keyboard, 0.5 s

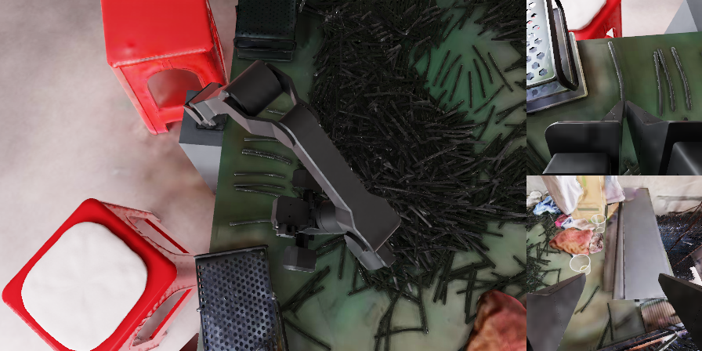R 169 480 -350, 75 66 -8, -10 -1 -99, 86. L 39 690 88, -55 83 5, 13 2 99, 2. Camera 747, 0 97 26, 100 0 0

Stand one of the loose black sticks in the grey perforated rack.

L> a17 r58 s22 k8 e11 l16 x2
